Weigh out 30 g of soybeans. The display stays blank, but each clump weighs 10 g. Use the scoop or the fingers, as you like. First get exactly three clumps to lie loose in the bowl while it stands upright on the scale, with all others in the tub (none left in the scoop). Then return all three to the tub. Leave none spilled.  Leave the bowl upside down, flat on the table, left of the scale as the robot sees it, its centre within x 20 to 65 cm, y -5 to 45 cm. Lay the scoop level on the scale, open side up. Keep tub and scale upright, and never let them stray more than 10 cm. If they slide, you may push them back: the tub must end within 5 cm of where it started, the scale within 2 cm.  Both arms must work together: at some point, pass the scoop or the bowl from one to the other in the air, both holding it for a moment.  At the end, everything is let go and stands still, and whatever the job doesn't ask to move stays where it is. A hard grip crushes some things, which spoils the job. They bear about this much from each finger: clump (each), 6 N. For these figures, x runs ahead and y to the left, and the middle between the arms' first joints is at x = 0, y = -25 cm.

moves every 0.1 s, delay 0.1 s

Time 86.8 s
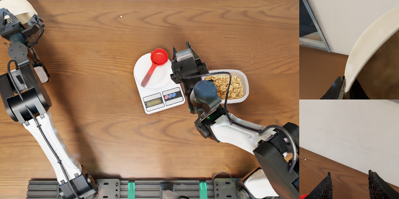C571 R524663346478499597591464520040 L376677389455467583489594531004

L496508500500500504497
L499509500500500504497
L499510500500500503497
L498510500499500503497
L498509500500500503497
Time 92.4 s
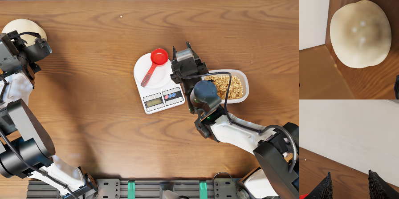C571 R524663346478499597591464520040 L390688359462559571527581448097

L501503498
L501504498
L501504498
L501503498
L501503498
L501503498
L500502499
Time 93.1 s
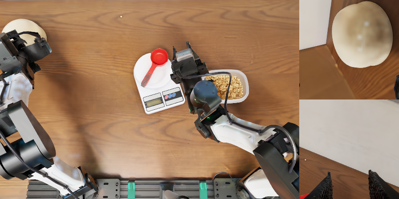C571 R524663346478499597591464520040 L390688358462559572528581449097

hold
hold
hold
hold
hold
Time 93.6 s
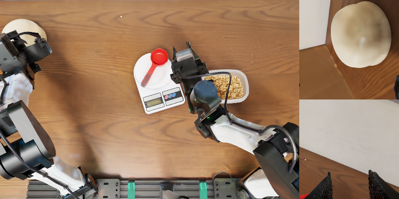C571 R524663346478499597591464520040 L390688358462559571528581448097

hold
hold
hold
hold
hold
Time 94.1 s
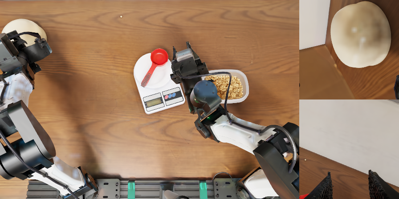C571 R524663346478499597591464520040 L390688358462559571528581448097

hold
hold
hold
hold
hold
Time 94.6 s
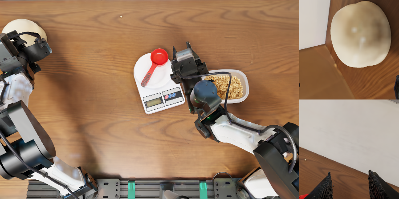C571 R524663346478499597591464520040 L390688358462559571528581448097

done
